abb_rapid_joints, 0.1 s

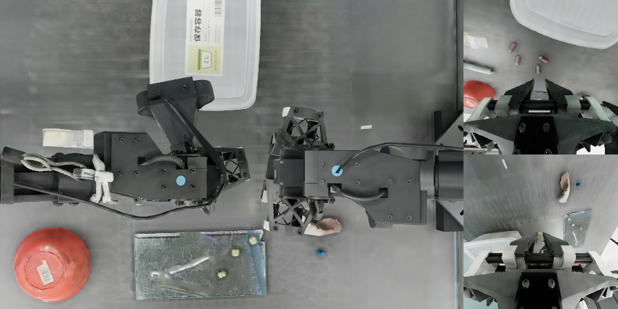R joints -1 4 21 0 64 -171, 2 -114 125, -1 1 -100, -98 18 1, 10. L joints 0 27 -1 0 63 -102, -6 8 64, -1 -1 -100, 21 -98 1, 25. Camera 16 12 859, 1 -8 -100, 0 -100 8
T_ROB_R: MoveAbsJ [-1.3,3.7,21.3,0.5,64.3,-170.6], vmax, fine, tool0;
T_ROB_R: g_MoveTo 10.0;
T_ROB_L: MoveAbsJ [-0.2,27.2,-0.6,-0.1,62.9,-102.4], vmax, fine, tool0;
T_ROB_L: g_MoveTo 25.0;

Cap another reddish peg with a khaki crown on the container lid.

T_ROB_R: g_MoveTo 0.0;
T_ROB_L: MoveAbsJ [-0.1,27.3,0.4,0.2,62.7,-102.4], vmax, fine, tool0;
T_ROB_L: g_MoveTo 25.8;
